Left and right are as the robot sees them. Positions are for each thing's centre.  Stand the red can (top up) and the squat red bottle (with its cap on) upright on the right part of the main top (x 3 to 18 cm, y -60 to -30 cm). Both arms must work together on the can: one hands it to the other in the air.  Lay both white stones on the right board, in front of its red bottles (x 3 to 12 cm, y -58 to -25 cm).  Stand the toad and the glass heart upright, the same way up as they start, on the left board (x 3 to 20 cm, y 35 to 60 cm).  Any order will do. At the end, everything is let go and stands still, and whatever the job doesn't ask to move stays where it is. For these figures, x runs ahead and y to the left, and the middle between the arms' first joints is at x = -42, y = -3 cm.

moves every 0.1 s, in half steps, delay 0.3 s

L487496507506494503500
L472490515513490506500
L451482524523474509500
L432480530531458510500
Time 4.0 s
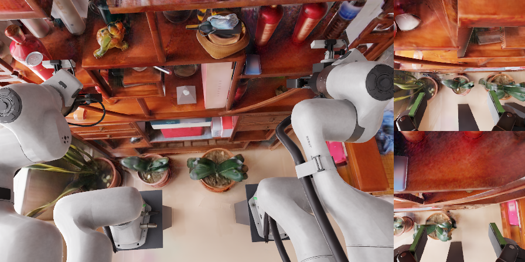C571 R585679354498586551600499506091e577640202 L406684343499588548600497506090e430640195

L422476533537446512500
L418474533539440515500
L416474532540436519492
L417474535540436521492
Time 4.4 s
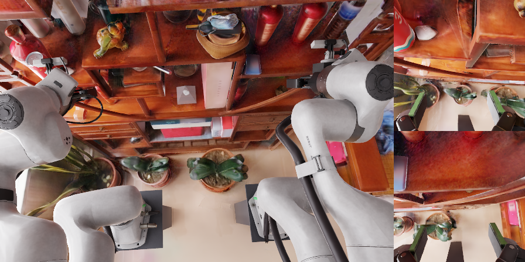C571 R585679354498586551600499506091e577640202 L398681348489581558598498521090e436640196

L423476537538438522491
L428480544534442522500
L439484543528448521500
L449488544524456519500
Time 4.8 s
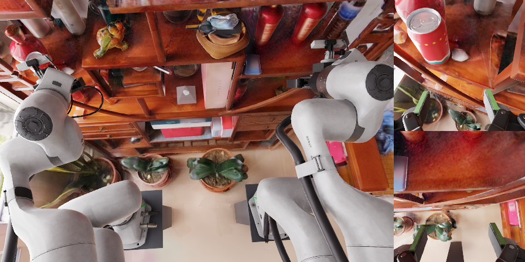C571 R585679354498586551600499506091e577640202 L386676353463565566587500549082e452639203

L459490540520464516500
L470488537516470514500
L481486528511480507500
L492484521507490505500
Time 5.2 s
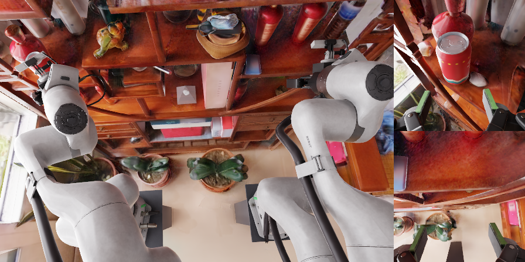C571 R585679354498586551600499506091e577640202 L378675358441552562573501569079e468638217

L496486516506496501500
L501488512
L501492512
L501492512
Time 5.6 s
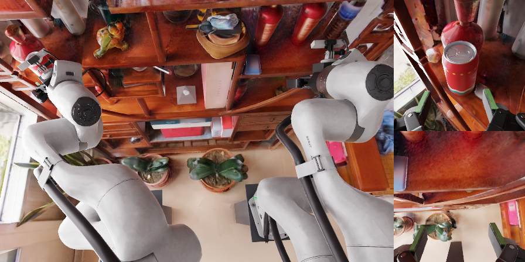C571 R585679354498586551600499506091e577640202 L376674360434548559567502574079e475639225

L501494510
L499496508
L497498506
hold
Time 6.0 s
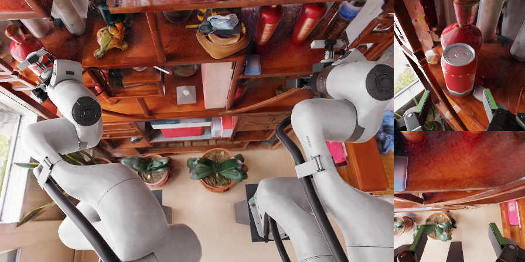C571 R585679354498586551600499506091e577640202 L376673361435547559567500574079e475638226

hold
hold
hold
hold
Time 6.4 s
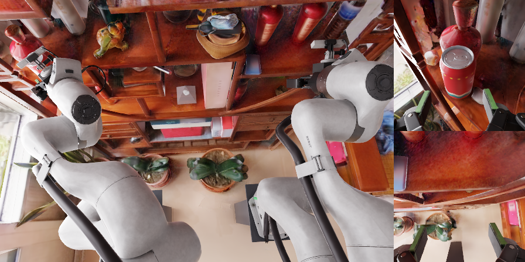C571 R585679354498586551600499506091e577640202 L376673362434547559567500574079e475638227

hold
L493510511
L485522526
L470536537
L456546545
L448548550
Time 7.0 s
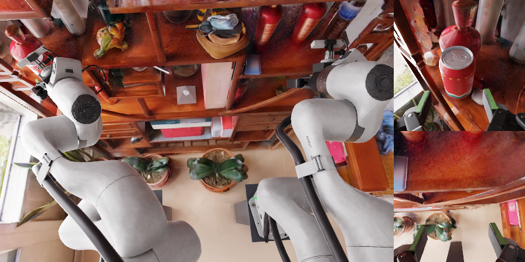C571 R585679354498586551600499506091e577640202 L375673363434546560567500574079e475636230

L447548556
L450546549
L455546541
L471530527
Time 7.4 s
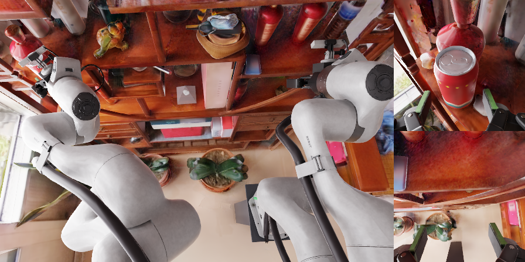C571 R585679354498586551600499506091e577640202 L369680368433546559567501575079e474632242

L484516516
L495504507
L502496504
L502496500
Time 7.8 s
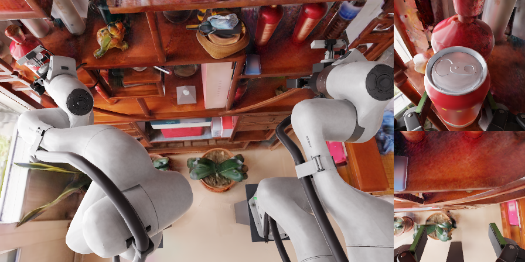C571 R585679354498586551600499506091e577640202 L363686373434547559567500575079e471627254

hold
L500498498500500502460
L500498498500500502460
L500498498500500502460
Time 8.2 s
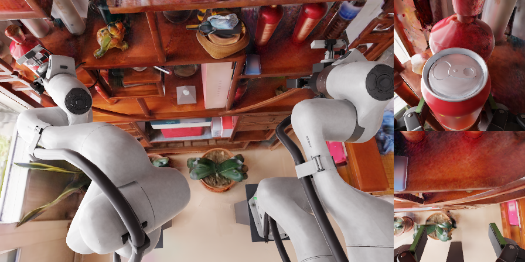C571 R585679354498586551600499506091e577640202 L363686374435547559567499574079e470627255

L500498498500500502460
L498498498500500502460
L498498498500500502460
hold
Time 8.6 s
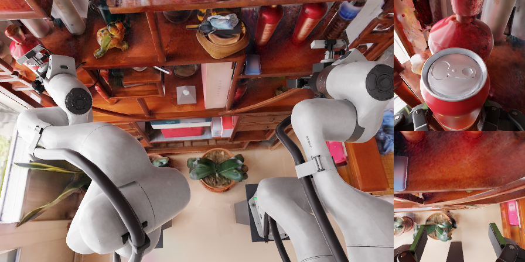C571 R585679354498586551600499506091e577640202 L363686374435547559567500574067e470627255

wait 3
L498488498
L498478498
L498468498
L498458498
L502464498
L504472500
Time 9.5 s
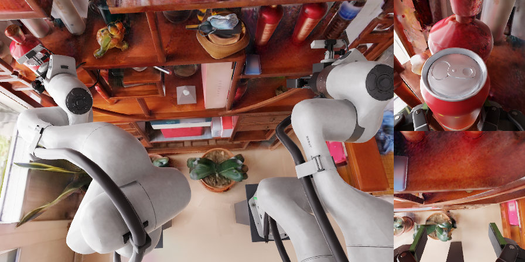C571 R585679354498586551600499506091e577640202 L363685374434546559567500574067e470627254

L504480502
L502482502
L500484502
L502486502
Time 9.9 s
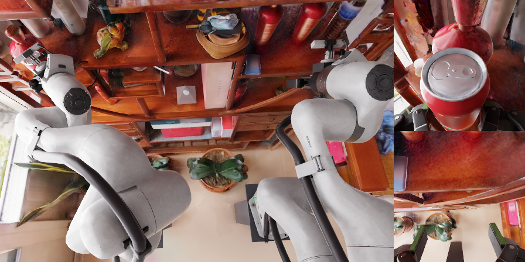C571 R585679354498586551600499506091e577640202 L363683373434546560567500574067e470627253

L502490504
L502496502
hold
hold
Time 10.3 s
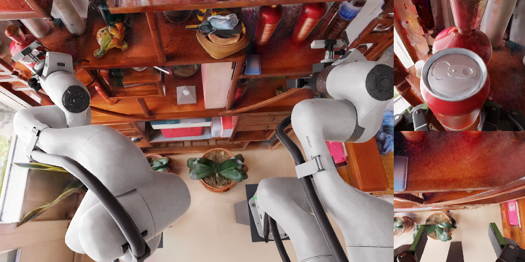C571 R585679354498586551600499506091e577640202 L363681373434546559567500574067e470627251

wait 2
R488494499502496500500 L502486498
R474490497504492502500 L505470495500502498490
R446478496506480503500 L513456489500508498490
R424468493510470503500 L522446486500512498490
R399456488513456506500 L543444477498524498490
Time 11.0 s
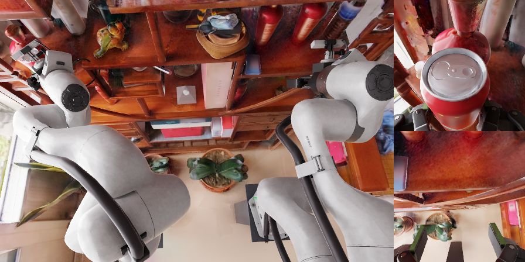C571 R585679354498586551600499507091e579641202 L363679373434547559567500574067e469626249

R385446485515448506500 L558444466496534498490
R378442480515444508500 L586452452494550497490
R376440478517444508500 L608464436493562495490
R378440476517442510500 L625480428493572495490
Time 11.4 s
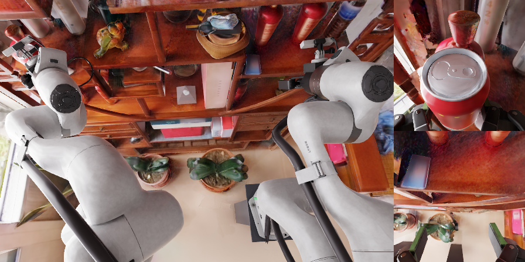C571 R573676354488584554597499523091e585642201 L367670371441548565574500568067e462626235

R380442476517442510500 L634488423493576495490
R380440476517442512500 L640490426494578497490
R380440476516442514500 L642490426496578500490
R380440476516442516500 L648488437500578502490
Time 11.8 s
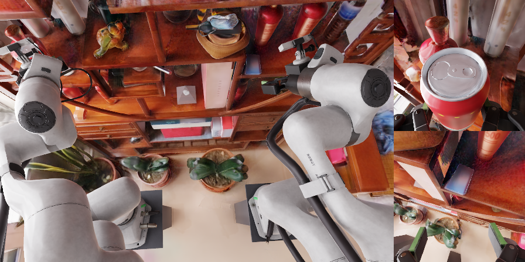C571 R554669351471579554588499548091e597645202 L381664363466553578591500541067e443632208

R380440476516444518500 L651490447502580502490
R380440476516444520500 L656492460504580500490
R380442478516444520500 L659494468504580498490
R380442478514444522500 L660494470504580496490
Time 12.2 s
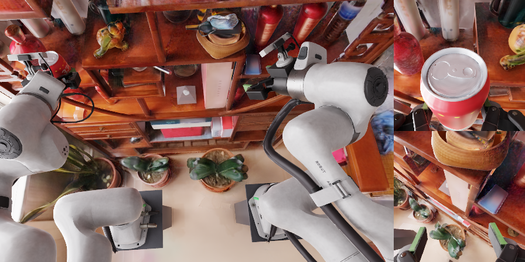C571 R536661347452573549571500570091e610646208 L400662354497556583600500503067e420648189

R380442478514444522500 L662492473504578496490
R380442478511446523500 L660490470506578497490
R380442478511446523500 L659486468507578495490
R380442478509446525500 L655484466507578495490
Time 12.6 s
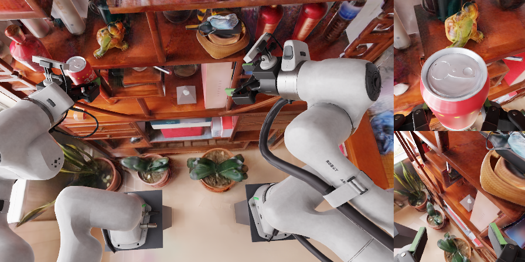C571 R519654342434564539550500586091e622644219 L422662350530556578593500464067e398659187

R380442478507448525500 L653482463507578493490
R389446481505452523500 L652482459505578493490
R399450484505456523500 L652484457505578491490
R421458491504466519500 L646484457505576491490
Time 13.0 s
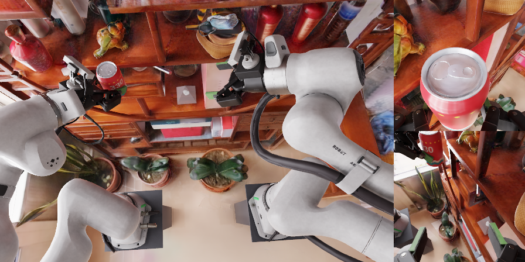C571 R502647336419554521526500597091e630640235 L444662345558553562573501432067e377663197

R440464497504474515500 L642484460503572490490
R463472504503484510500 L616486469501558492490
R481478508503492506500 L591488478500546496490
R491482509504496504500 L555490490500528498490
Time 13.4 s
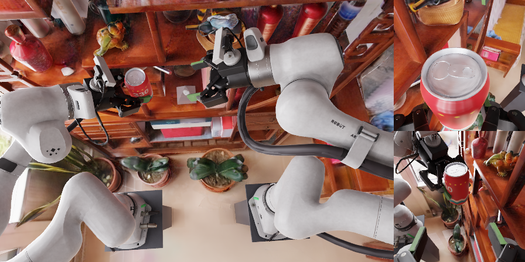C571 R489643333412546505507501600091e632637250 L465662338579549536542500409067e360664214

R495486509 L528490499500514500490
R497486508 L512492503
R495488507 L506492503
R495490507 L506494503
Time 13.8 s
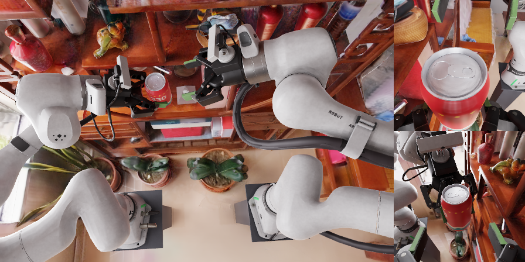C571 R487642333411545503504501600091e632635255 L476661335586546521523500403067e353663228

R497494506 L506496501
R498498504 L506496501
L506498501
L506498501
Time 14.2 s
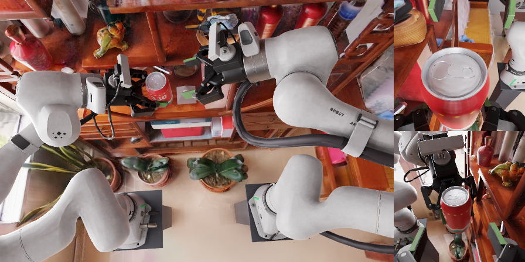C571 R487640334410544503503500600091e632635255 L476660335587546520523500403067e353662229

L504498500
hold
hold
hold
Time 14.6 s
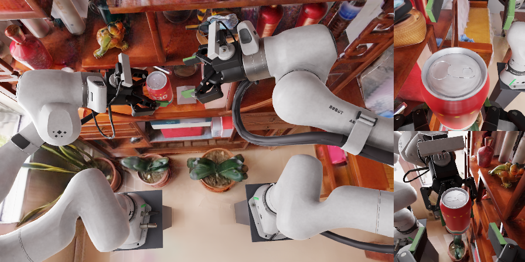C571 R486640334410544503503500600091e631635255 L477660336586547520523500403067e353661229

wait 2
R480510500
R458520499
R430534500
R409550502
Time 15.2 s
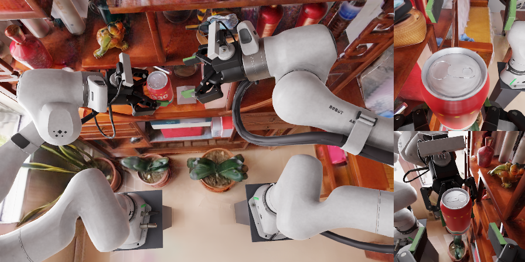C571 R486640334410544503503500600091e631634256 L477660336586547520523500403067e354660229

R399558504
R397562506
R429546506
R459526507
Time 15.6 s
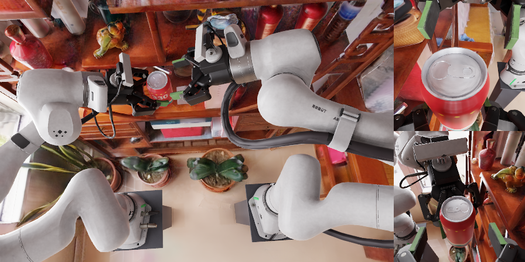C571 R475644333410543502503500600091e627630262 L477660336586547520523500403067e354660229

R485506508
R499494508
R504492504
R504494502
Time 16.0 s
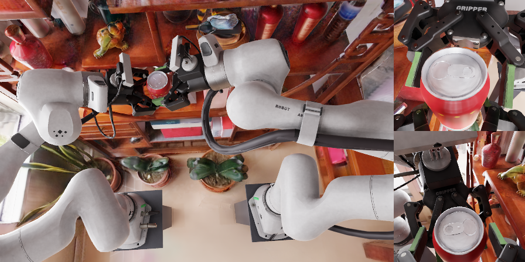C571 R466651334411545503503500600091e621626268 L477660336586547520522500403067e354660229

R502498498
R502498498
R502500496500500500460
R502500498500500500460
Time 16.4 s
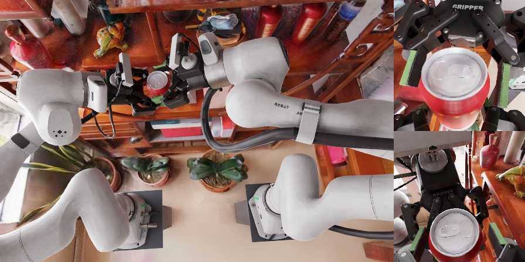C571 R466649335410544503503500600091e620625269 L477660336586547520522500403067e353661229

R502500498500500500460
R502500498500500500460
R502502500500500500460 L502502496
R502502500500500500460 L502502496
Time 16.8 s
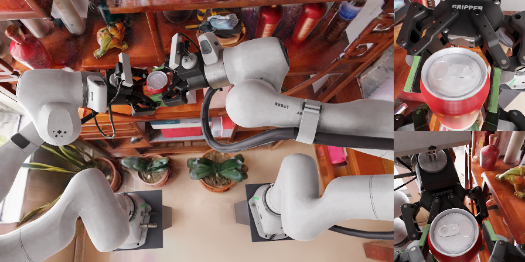C571 R466649334410544503503500600067e620625269 L476660336586546520523500403067e353661229

R502502500500500500460 L502502496
R502502500 L502502496
R502502500 L502502496
R502502500 L502502496
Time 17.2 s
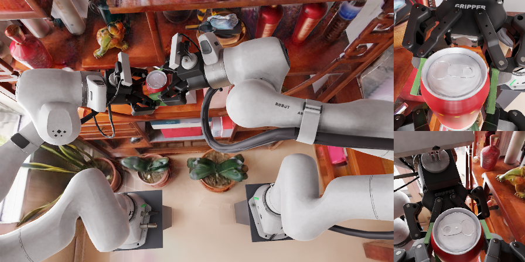C571 R466649334410544503503500600067e620626269 L477660336586547520523499403067e353661229

R502502500 L502502496
R502502500 L502502496
R502502500 L502502496
L502502496
L502502498
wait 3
L502502498500500500519
L502502498500500500519
L502500498500500500519
L500502502500500500513
R496492498 L493506507
R496490496 L493508509
